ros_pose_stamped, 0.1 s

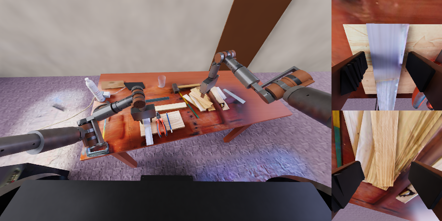R 757 -299 89, 0 -1 -100, 69 -72 1, 61. L 542 143 37, 1 0 -100, 23 -97 0, 58. Base. Head 0 53. Camera 155 -1 678, 60 1 -80, 1 -100 -1
right_pose: {position: {x: 0.7571, y: -0.2989, z: 0.0893}, orientation: {x: 0.928, y: 0.374, z: -0.002, w: 0.004}}
right_gripper: {position: 0.0614}
left_pose: {position: {x: 0.5424, y: 0.1426, z: 0.0368}, orientation: {x: 0.993, y: 0.116, z: 0.003, w: 0.002}}
left_gripper: {position: 0.0579}
base: {forward: 0.0000, left: 0.0000, turn_left: 0.000}
head: {pan: -0.001, tilt: 0.928}

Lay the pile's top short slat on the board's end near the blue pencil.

right_pose: {position: {x: 0.7571, y: -0.2991, z: 0.0891}, orientation: {x: 0.928, y: 0.373, z: -0.002, w: 0.005}}
left_pose: {position: {x: 0.5425, y: 0.1426, z: 0.0369}, orientation: {x: 0.993, y: 0.116, z: 0.003, w: 0.002}}
left_gripper: {position: 0.0573}
